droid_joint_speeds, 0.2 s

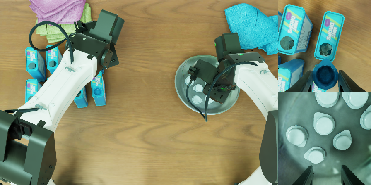R joints 7 104 65 -45 0 -52, 336 -213 58, 11 1 -99, 84 -53 9, 31. L joints -23 103 81 -48 -17 -38, 397 143 146, 40 15 -90, 32 -95 -1, 30. Camera 28 38 915, 33 -2 -94, 0 -100 2

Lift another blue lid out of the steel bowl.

[0.02, 0.16, 0.02, -0.03, -0.02, 0.02, 0.65, 0.04, 0.09, 0.00, 0.11, 0.02, 0.04, 0.80]
